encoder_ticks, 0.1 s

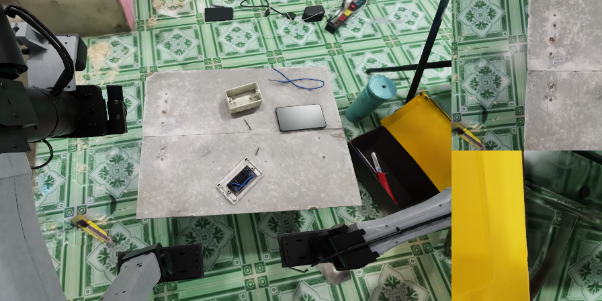R joints -70 150 138 -60 -8 -90, 217 -738 24, 24 -24 -94, 31 -90 30, 98. L joints 12 77 98 -83 6 12, 277 249 297, 46 0 -89, -2 -100 -1, 98. Camera 79 64 668, 29 -7 -95, -10 -99 4
1248,3757,3622,1362,1954,1030,98,2190,2925,3158,1101,2111,2188,98

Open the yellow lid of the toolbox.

1254,3728,3641,1328,1962,1036,98,2190,2925,3158,1101,2111,2188,98
